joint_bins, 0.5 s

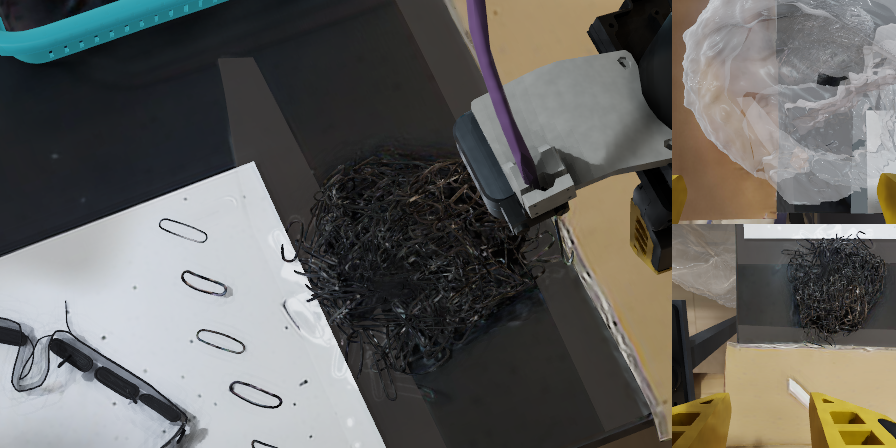R joints 8 71 71 -89 -13 -83, 176 -244 188, -1 23 -97, 100 2 -1, 36. L joints 12 76 98 -83 6 10, 275 347 309, 50 0 -87, 1 -100 0, 93. Camera -61 -3 889, 36 -15 -92, -38 -92 0

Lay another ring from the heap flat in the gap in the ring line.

done
